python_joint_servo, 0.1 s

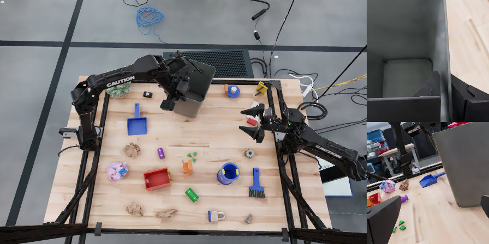R joints -31 7 0 2 -21 13, 73 -226 173, 19 98 -9, 94 -21 -25, 80. L joints 28 107 103 -59 19 44, 150 28 208, -10 -50 -86, -94 34 -9, 3. Camera -312 22 1031, 40 0 -92, 2 -100 0
right.servo_j([-0.535, 0.114, 0.001, 0.030, -0.361, 0.232])
right.gripper.move(0.080)
left.servo_j([0.486, 1.863, 1.791, -1.032, 0.326, 0.766])
left.gripper.move(0.003)

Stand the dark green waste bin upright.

left.servo_j([0.485, 1.857, 1.772, -1.014, 0.325, 0.758])
left.gripper.move(0.000)
